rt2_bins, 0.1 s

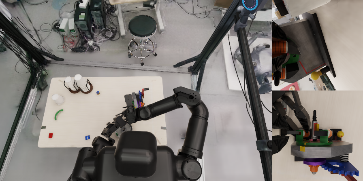R 331 32 153, 26 4 -96, 18 -98 1, 12. L 369 45 70, 69 -67 -26, 70 55 46, 24. Camera 48 -5 1288, 38 0 -93, 0 -100 -1

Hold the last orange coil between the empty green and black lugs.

0 128 128 128 128 128 128 255 128 128 128 128 128 128 195
